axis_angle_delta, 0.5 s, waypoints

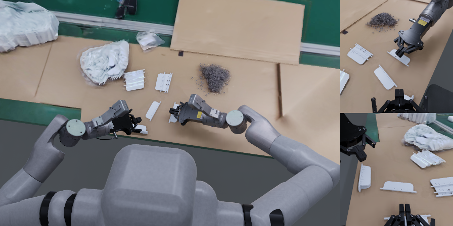R 398 -13 35, 24 90 -37, 97 -26 1, 3. L 338 111 84, 41 -72 -56, -87 -49 0, 0. Camera -15 -25 1175, 34 2 -94, 7 -100 0

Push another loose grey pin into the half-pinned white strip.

right position: -0.2 0.0 -1.5; rotation: 0.97 -0.05 -0.25 2.1; gripper: 0.1
left rotation: -0.25 0.90 0.35 0.1
